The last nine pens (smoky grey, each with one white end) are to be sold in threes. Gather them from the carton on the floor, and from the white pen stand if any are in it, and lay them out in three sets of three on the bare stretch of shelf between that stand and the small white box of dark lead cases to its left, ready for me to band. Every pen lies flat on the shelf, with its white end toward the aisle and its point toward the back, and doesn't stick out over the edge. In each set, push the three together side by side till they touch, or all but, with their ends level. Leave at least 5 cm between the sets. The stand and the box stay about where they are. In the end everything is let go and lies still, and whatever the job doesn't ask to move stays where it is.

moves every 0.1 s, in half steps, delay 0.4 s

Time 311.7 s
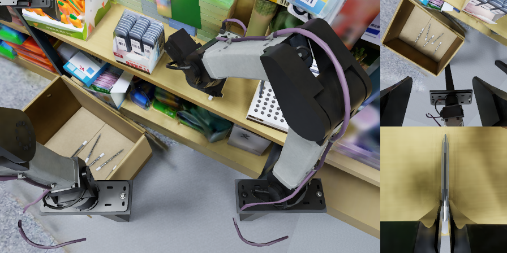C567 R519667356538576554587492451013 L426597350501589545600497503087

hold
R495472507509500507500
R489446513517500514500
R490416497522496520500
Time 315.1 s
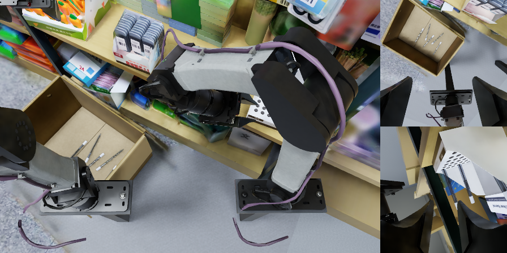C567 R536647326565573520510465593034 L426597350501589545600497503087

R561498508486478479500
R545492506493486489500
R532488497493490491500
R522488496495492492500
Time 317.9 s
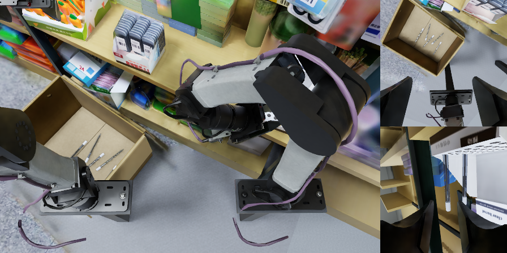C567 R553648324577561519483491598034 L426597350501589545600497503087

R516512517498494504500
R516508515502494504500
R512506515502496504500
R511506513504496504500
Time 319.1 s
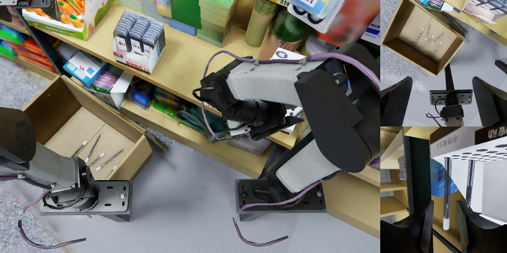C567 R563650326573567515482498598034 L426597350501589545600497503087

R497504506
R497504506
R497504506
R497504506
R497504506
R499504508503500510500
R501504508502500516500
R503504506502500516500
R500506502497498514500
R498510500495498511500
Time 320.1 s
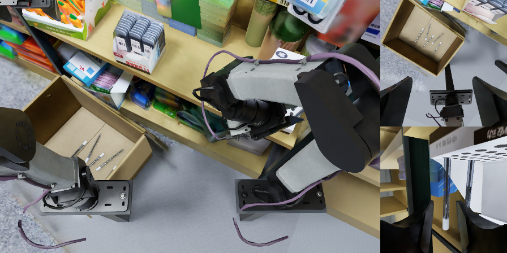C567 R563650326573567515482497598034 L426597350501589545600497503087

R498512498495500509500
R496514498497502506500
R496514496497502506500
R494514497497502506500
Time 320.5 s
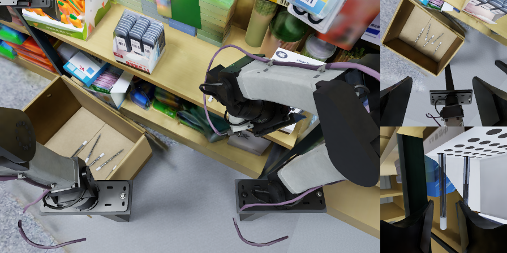C567 R564649328569570518481494598034 L426597350501589545600497503087

R494512497497502506500
R494512497497502506500
R494512497497502506500
R494512497497502506500
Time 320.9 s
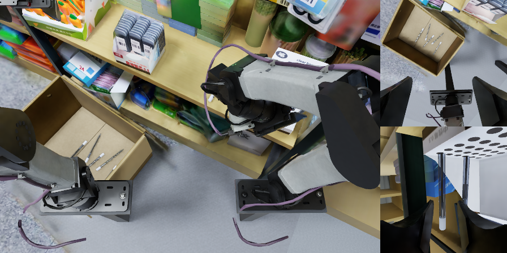C567 R564649328569570518480494598034 L426597350501589545600497503087

R494512497497502506500
R496512496499502506500
R496510498
R498506498
R500504498
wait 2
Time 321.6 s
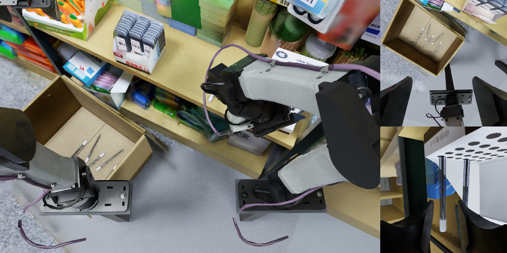C567 R563650328567572517481495598034 L426597350501589545600497503087

R500502500498502500465
R500502500498502500465
R500502500500500500483
R500500500500500500493
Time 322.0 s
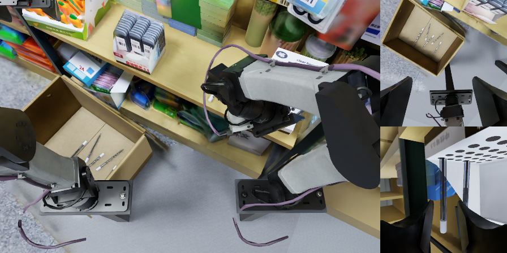C567 R563650327567572517481495598034 L426597350501589545600497503087

R500500500500500500493
R500500500500500500493
R500490502
R500478502
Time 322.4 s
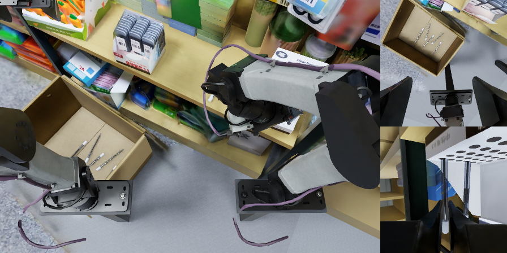C567 R563650327567573516482495598008 L426597350501589545600497503087

R500470502
R502462502
R504454502
R506450501
R506446499
R508446499
R508448497
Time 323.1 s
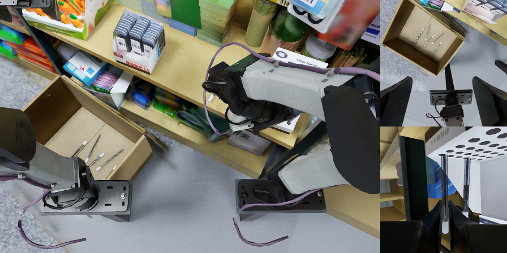C567 R563648327566573517481494598008 L426597350501589545600497503087

R508448497497498494493
R488454483500502502493
R469456469503506508493
R450454463512514517493
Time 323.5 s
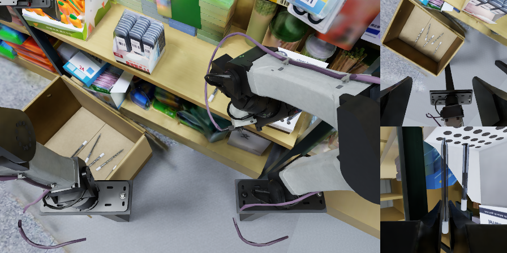C567 R564643328565574517482493598008 L426597350501589545600497503087

R442452460518522524493
R440454464525532534493
R439458468532538539493
R432472485539544546493
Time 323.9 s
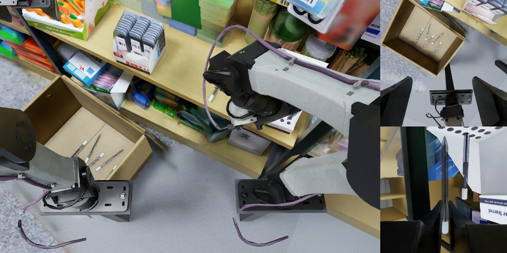C567 R561639326563575518481492598008 L426597350501589545600497503087

R426482499543546552493
R429494511546548554493
R428504523548548556493
R441516534549552551493
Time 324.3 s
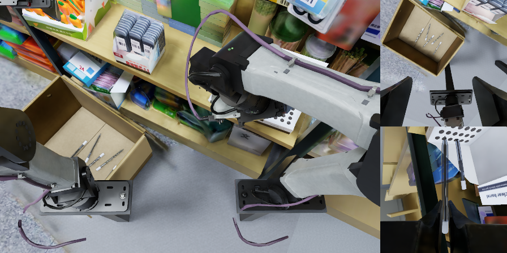C567 R550634323551582524493476597008 L426597350501589545600497503087

R450526543553554545493
R455530551553554545493
R459532556554556543493
R460532560554556541493
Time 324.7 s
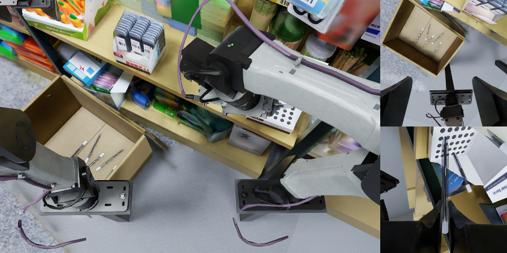C567 R544633324541586529516462591008 L426597350501589545600497503087

R456530563554556541493
R456530563552558539493
R458530562550560539493
R460526562550560541493
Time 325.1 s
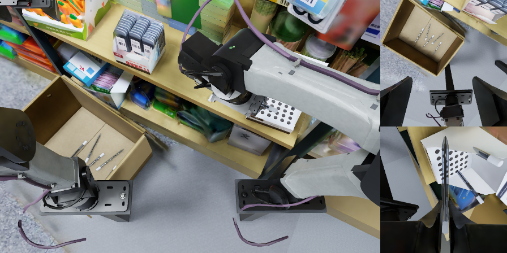C567 R537639329531587539547450573008 L426597350501589545600497503087

R462522562550560543493
R464516562551562545493
R464514564549562545493
R466508564547562548493
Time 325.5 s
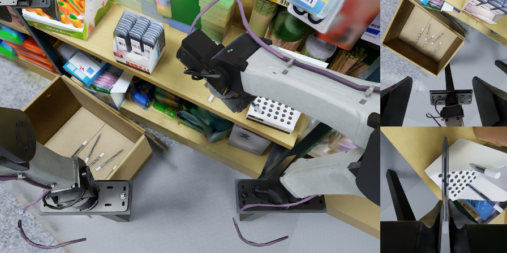C567 R533644334528584547572449548008 L426597350501589545600497503087

R466504564547562550493
R468502565547562552493
R468502565547562552493
R472504565545562550493
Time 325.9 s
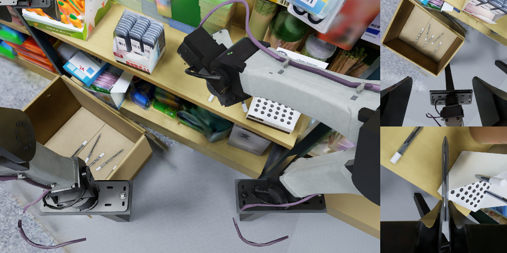C567 R529647339526580555589459518008 L426597350501589545600497503087

R472506563543560548493
R478518558534556541493
R483530554529552533493
R488536545520540522493
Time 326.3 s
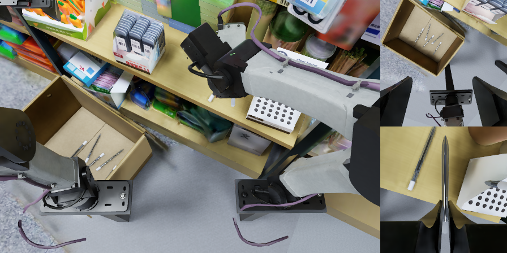C567 R526649345525576560597479487008 L426597350501589545600497503087

R490536539516530515493
R493522527511520509493
R494510519509512505493
R496502517509508505493
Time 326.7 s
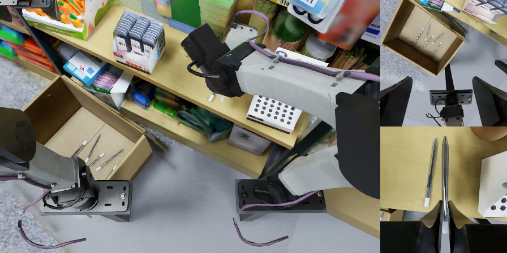C567 R524654350527574561593497463008 L426597350501589545600497503087

R496500517508506503493
R496500517508506503493
R496498517508506503493
R496500517508506503493
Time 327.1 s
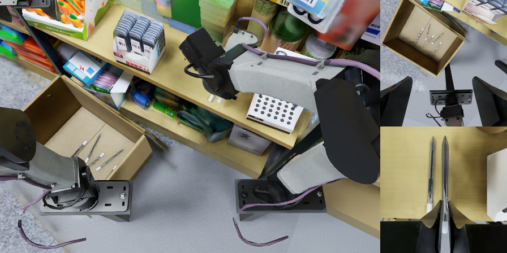C567 R524658351529575559590499456008 L426597350501589545600497503087

R496500517508506503493
R496498517508506503493
R496498517508506503493
R496500517508506503493
R496500517508506503493
R496500517508506503493
R496500517508506503493
R496498517508506503493
R495498515508506503493
R499498512506506501493
R499498512506504501493
R501498510506504499493
R501496510506504499493
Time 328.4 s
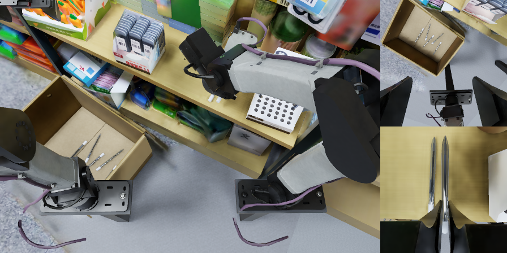C567 R523659351529575560590500456008 L426597350501589545600497503087

R501498510
R501498508
R501498508
R501496510
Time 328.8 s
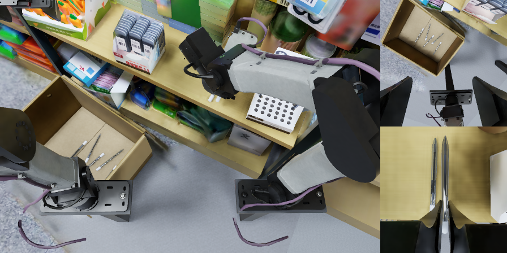C567 R523659351529575560589501455008 L426597350501589545600497503087

R501496510
R501496508
R501496508
R496504519500504498493
R491510527496504496493
R491514531496504496493
R489508533498504498493
R489504527500502500493
R488504525500502500493
R486502523500500500493
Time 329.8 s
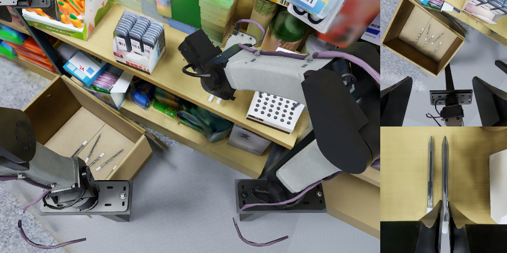C567 R524662352532576557589497454008 L426597350501589545600497503087

R484500524
R484498524502500502493
R484496522
R482496522502500502493
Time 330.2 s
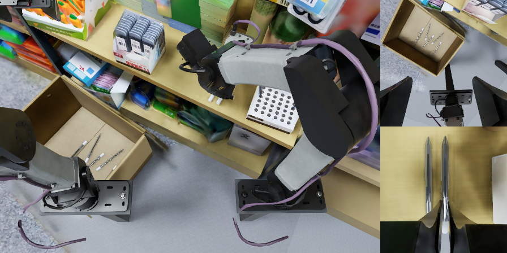C567 R525666353535577553588493452008 L426597350501589545600497503087

R484494522
R489500513500500500493
R496504500498500498493
R496502502
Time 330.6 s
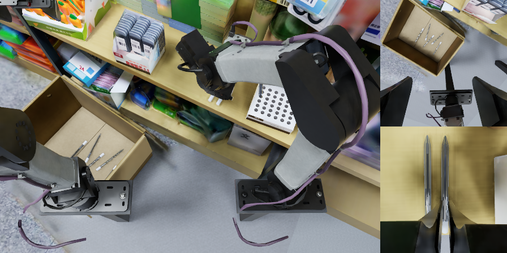C567 R525668353537578551587490452008 L426597350501589545600497503087

R496498504
R494498505
R494498505
R494498505
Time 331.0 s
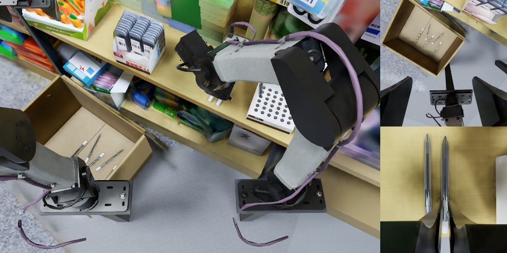C567 R525669353537578551587489452008 L426597350501589545600497503087

R494498505
R494498505
R494498505
R494498505
R494498505
R494498505
R496498504
R496498504
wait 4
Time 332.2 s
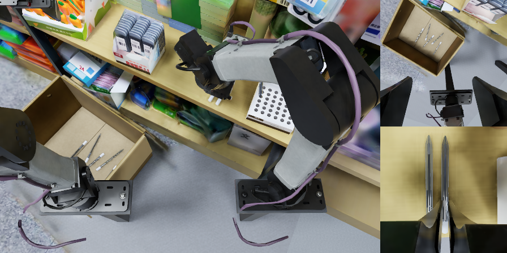C567 R524669354537578551587489452008 L426597350501589545600497503087

R500498500500500500514
R500498500500500500508
R500500500500500500506
hold
hold
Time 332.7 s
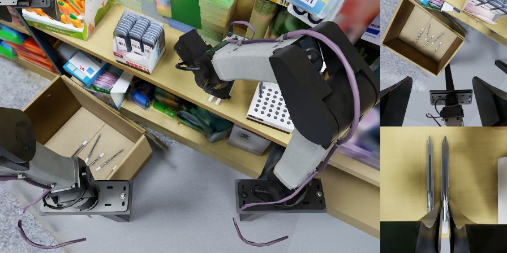C567 R524669354537578551587489452008 L426597350501589545600497503087

hold
hold
R493462509513498511500
R484424520524498520500
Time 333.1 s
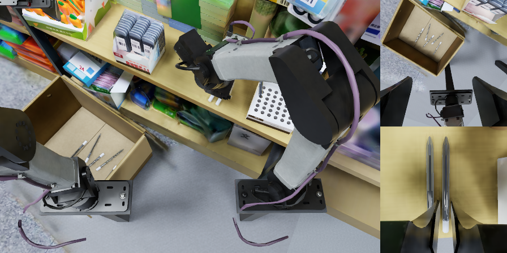C567 R524668354538578551587489452016 L426597350501589545600497503087

R489408491526494522500
R498408456524488520500
R502420440510470503500
R498428436497456486500
R499460448479448466500
R505486453467446453500
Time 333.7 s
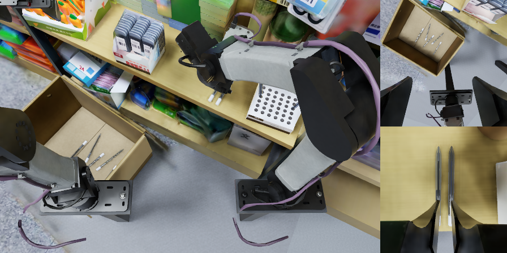C567 R522659356531575559588501452016 L426597350501589545600497503087

R508492463465446447500
R511494467462446445500
R517492468462448443500
R518488474464450443500
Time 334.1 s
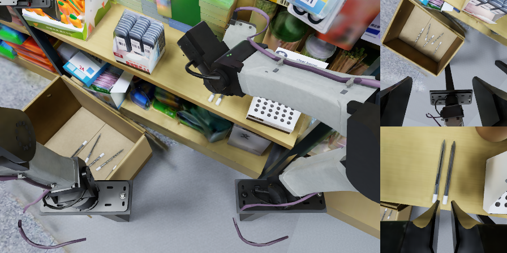C567 R521648349523573564595498468016 L426597350501589545600497503087

R520488474466450443505
R522488476466452441505
R526488475466452441507
R526486477466452441500
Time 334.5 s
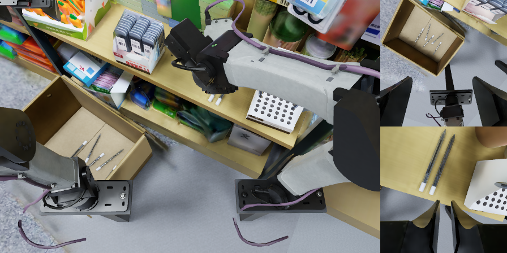C567 R521647346527577558596472493016 L426597350501589545600497503087

R526484477466452441505
R526482477466450441500
R526482479466450439505
R526480479466450439500
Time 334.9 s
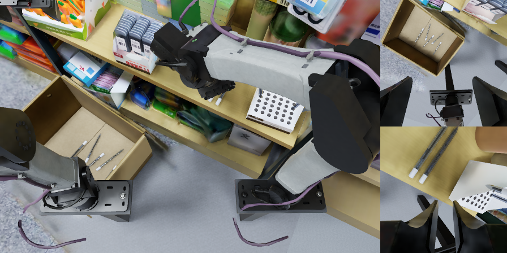C567 R521648344532578553587453516021 L426597350501589545600497503087

R526480481466452439506
R524478482464452439500
R524476482464452439505
R524476484464452437500
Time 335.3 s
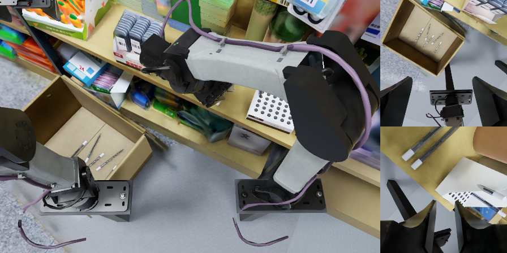C567 R521648341541578548564438546028 L426597350501589545600497503087

R526474481464452437500
R526474483463452435500
R530474481461452433500
R536476480459452430500
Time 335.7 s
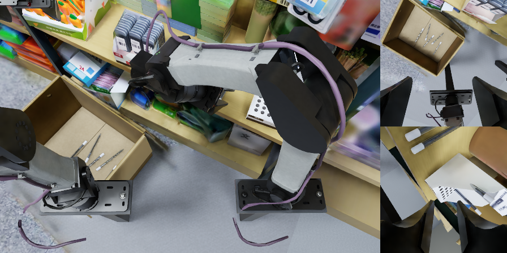C567 R522648338549574546536435567034 L426597350501589545600497503087

R536476482459452430500
R536476482459452428500
R537474484459452428500
R535472489459452428500
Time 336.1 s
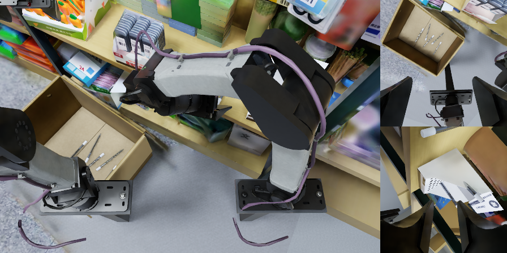C567 R522648336556569546505442581034 L426597350501589545600497503087

R537470492459454430500
R538470496459454430500
R537478504463456435500
R533486513468458441500
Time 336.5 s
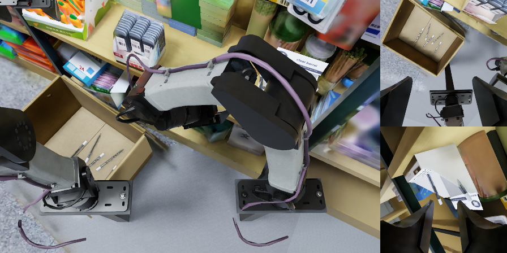C567 R523648334562562548478455586034 L426597350501589545600497503087

R540490520470464445500
R545492528475468450500
R545494530480474460500
R545494532485480467500
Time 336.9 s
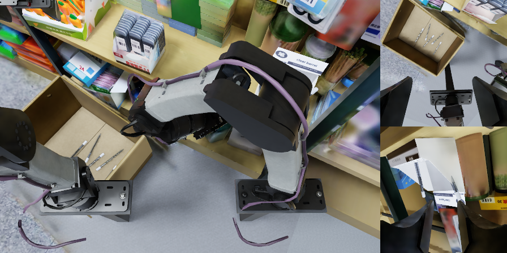C567 R525647334566554552451479584034 L426597350501589545600497503087

R534490519488486477500
R525486506490492483500
R516484498493494487500
R516482496495494488500
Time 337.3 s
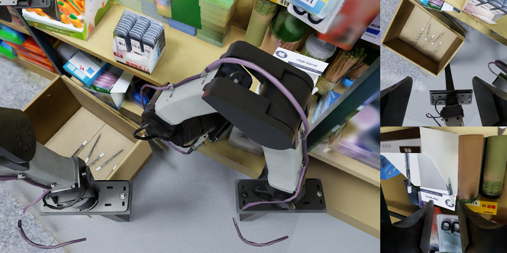C567 R531649337569548555438498579034 L426597350501589545600497503087

R516482496495494488500
R516482496495494488500
R516482496497494488500
R516482496497494490500
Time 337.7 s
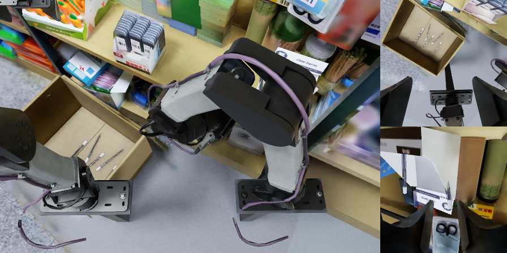C567 R533650339570546555437503577034 L426597350501589545600497503087

R516482496497496490500
R516482496497496490500
R516482496497496490500
R516482496497496490500
R516482496497496490500
R516482496497496490500
R512484497495496490500
R508488499495498492500
R508490497495498492500
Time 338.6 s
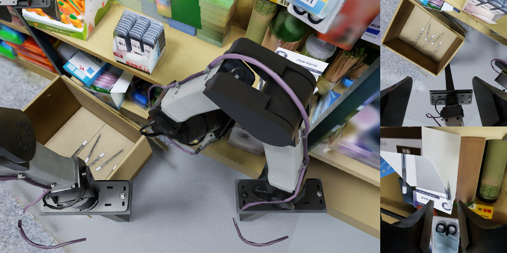C567 R533650339570546555437504577034 L426597350501589545600497503087

R508490497495498492500
R508492497497498492500
R508492497497498492500
R508492497497500492500
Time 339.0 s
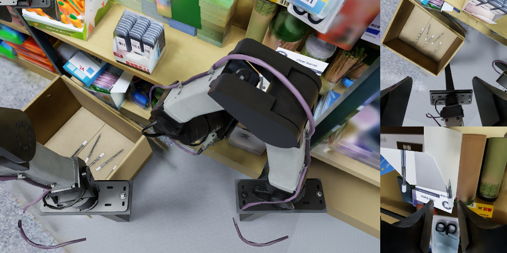C567 R534648339569546556435504576034 L426597350501589545600497503087

R508492497497500492500
R508492497497500494500
R508492497497500492500
R508492497497500494500
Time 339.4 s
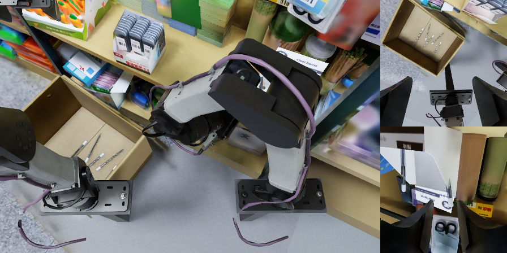C567 R534648339569545556435505576034 L426597350501589545600497503087

R508492497497500494500
R515502509489500491500
R522512520483500488500
R525518528481500486500
R517524530481498488500
R513520529485496491500
R511518525489494493500
R512514521493494495500
R510510517496494496500
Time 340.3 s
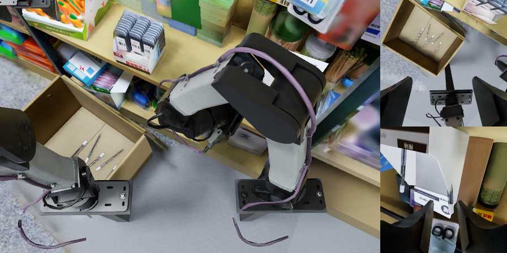C567 R537649341573546552437513577034 L426597350501589545600497503087

R508506515
R506504516
R503502512
R501500508
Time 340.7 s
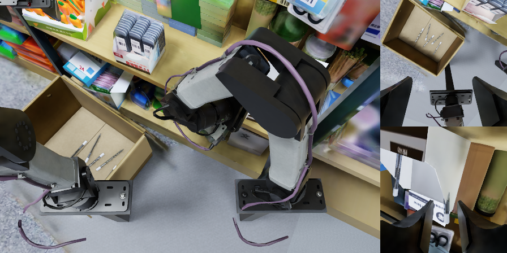C567 R540651344574546550437519575034 L426597350501589545600497503087

R499500506
R498500504
R498500504
hold
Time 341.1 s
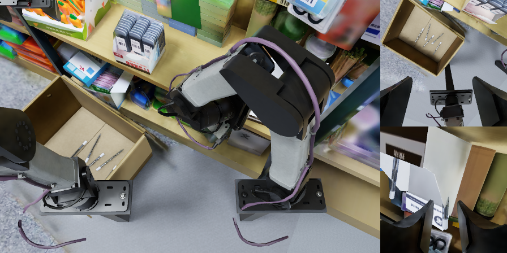C567 R542652346574546550437521575034 L426597350501589545600497503087

hold
hold
hold
R501488506
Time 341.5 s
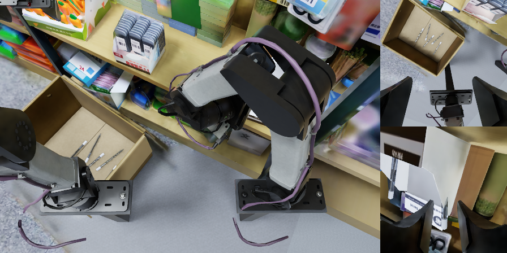C567 R541652346573546550436521574034 L426597350501589545600497503087

R503474508
R503470508500500502500
R503470508
R501480506
R500486504493500495500
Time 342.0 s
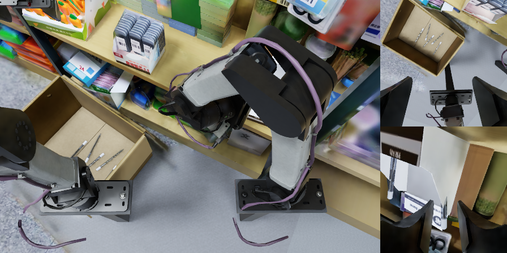C567 R541651347573546551436520574034 L426597350501589545600497503087

R500490504493500495500
R500490504495500494500
R498490504
R498490504
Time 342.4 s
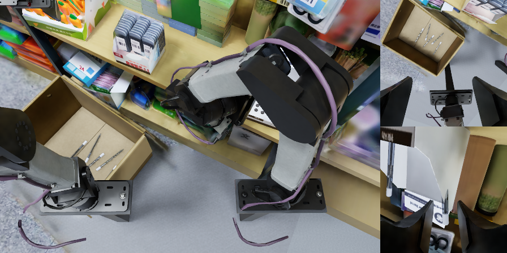C567 R542648348572547551436517575034 L426597350501589545600497503087

R498490504
R498490504
R496490502
R496490502
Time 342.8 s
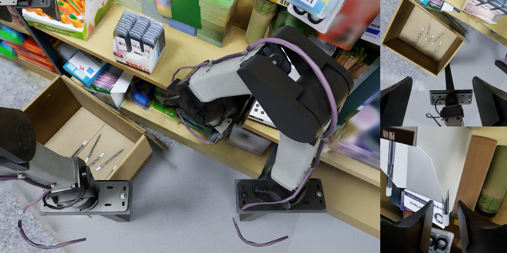C567 R543648348572547551436518575034 L426597350501589545600497503087

R496490502
R496490502
R496490502
R496490502
R496492502
R496494502
hold
